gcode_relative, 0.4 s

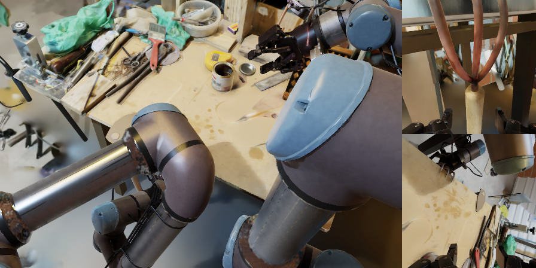R 516 -222 256, 14 73 -66, 5 66 75, 55. L 369 -67 -139, 48 -79 -39, -87 -48 -10, 60. Camera -117 -13 861, 57 -8 -82, -5 -100 6

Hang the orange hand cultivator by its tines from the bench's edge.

T1 G91 G1 X0.0 Y0.0 Z0.0 A0.0 B0.0 C0.0 S55.4
T2 G91 G1 X-10.6 Y22.2 Z-8.9 A-0.6 B0.0 C0.6 S75.2
